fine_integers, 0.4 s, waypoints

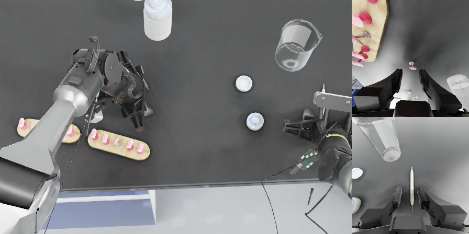R 380 -298 16, 70 -11 -71, -17 -99 -1, 35. L 429 57 32, 10 -32 -94, 98 21 3, 35. Camera 11 13 1044, 35 -2 -94, -5 -100 0
37962,-29836,1566,28418,-2492,11755,3474,42860,5679,3184,17915,22048,-2722,3541

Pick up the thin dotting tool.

37792,-30334,974,28339,-2547,11738,0,43015,5958,1773,17882,22106,-2744,3396
